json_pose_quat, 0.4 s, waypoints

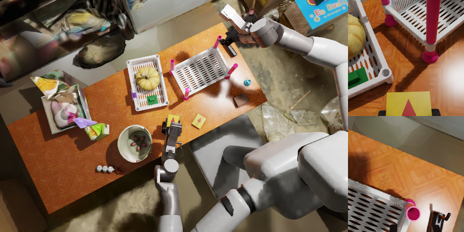R 578 -100 214, 44 17 -88, 37 -93 0, 39. L 350 284 129, 66 -43 -62, -61 -79 -9, 52. Camera 280 312 1258, 8 -4 -100, -46 -89 0
{"right": {"position": [0.578, -0.100, 0.214], "rotation": [0.046, -0.953, -0.182, -0.240], "gripper": 0.039}, "left": {"position": [0.350, 0.284, 0.129], "rotation": [0.101, 0.844, -0.311, 0.425], "gripper": 0.052}}

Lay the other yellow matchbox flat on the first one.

{"right": {"position": [0.578, -0.100, 0.215], "rotation": [0.045, -0.952, -0.182, -0.240], "gripper": 0.038}, "left": {"position": [0.309, 0.183, 0.073], "rotation": [0.188, 0.799, -0.427, 0.380], "gripper": 0.011}}
